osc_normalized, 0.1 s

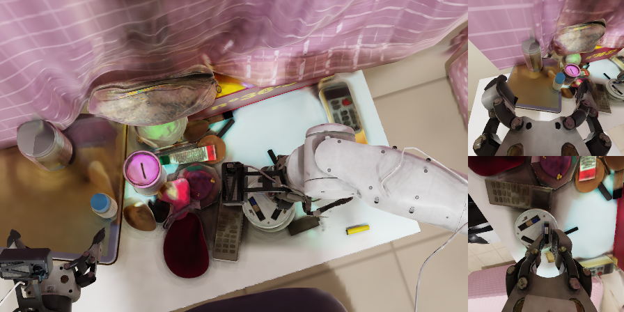R 369 -114 68, 7 31 -95, 98 -21 0, 14. L 351 233 216, 94 -17 -29, -17 -99 2, 120. Camera 186 -8 1288, 20 -4 -98, -21 -98 0

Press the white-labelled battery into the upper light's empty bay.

[0.002, 0.006, 0.007, 0.000, 0.000, 0.000, 0.61, 0.000, 0.000, 0.000, 0.000, 0.000, 0.000, -1.00]
